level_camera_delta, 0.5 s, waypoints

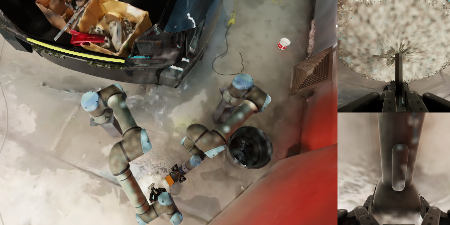R 42 1704 117, -51 79 -34, 56 0 -83, 73. L -110 1488 21, -51 70 50, -81 -20 -55, 14. Camera 1753, 0 93 37, 100 0 0

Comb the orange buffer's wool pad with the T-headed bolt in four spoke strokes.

R500500500500500500460 L476513531500500500487
